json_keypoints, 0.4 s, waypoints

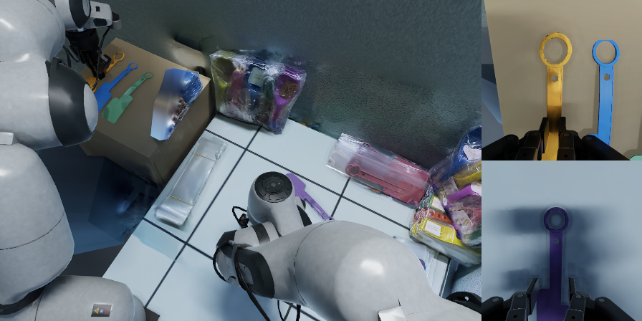R 332 20 29, -2 0 -100, -13 -99 0, 39. L 544 652 165, -8 1 -100, -9 -100 0, 16. Camera 84 -38 954, 43 20 -88, 43 -90 0
{"right": {"points": [334.2, 20.5, 149.4, 336.1, 49.4, 29.3, 328.6, -8.6, 29.4]}, "left": {"points": [554.5, 651.8, 284.6, 542.8, 634.5, 165.0, 546.0, 670.5, 165.0]}}

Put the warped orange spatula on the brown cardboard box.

{"right": {"points": [335.7, 17.9, 147.4, 339.7, 46.4, 27.3, 332.2, -11.1, 27.4]}, "left": {"points": [553.0, 652.2, 280.7, 543.6, 642.4, 161.0, 545.2, 662.6, 161.0]}}
